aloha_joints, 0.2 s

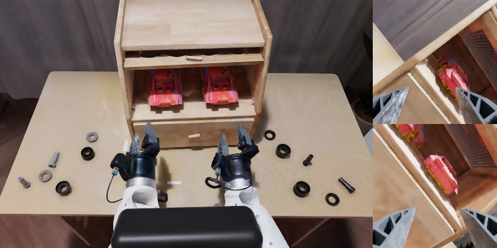R joints -113 -78 74 -114 -48 15 -10, 452 -148 163, 100 4 -4, 5 -59 81, 59. L joints 115 -95 -74 -113 -42 -10 9, 454 105 178, 100 3 -1, 2 -60 80, 59. Camera -4 2 853, 58 -2 -81, -2 -100 1
[1.999, -1.652, -1.290, -1.978, -0.726, -0.180, 0.164, 0.68, -1.966, -1.363, 1.290, -1.998, -0.841, 0.258, -0.172, 0.68]

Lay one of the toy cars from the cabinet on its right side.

[1.987, -1.639, -1.258, -1.975, -0.770, -0.210, 0.185, 0.67, -1.958, -1.347, 1.274, -2.012, -0.873, 0.282, -0.158, 0.67]
